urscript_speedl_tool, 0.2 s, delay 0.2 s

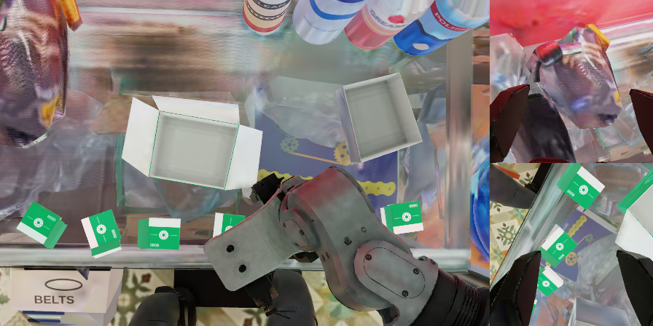R 62 583 -54, -14 98 -14, -50 5 87, 57. L -293 539 61, 28 63 72, 94 -3 -35, 82. Camera 699, 5 100 1, 100 -5 0

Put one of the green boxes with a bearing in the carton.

speedl(in_tool([0.043, 0.014, 0.076, 0.08, -0.13, -0.68]), a=5) # right
rq_move(81) # right
speedl(in_tool([0.000, 0.000, 0.000, 0.00, 0.00, 0.00]), a=5) # left
rq_move(0) # left
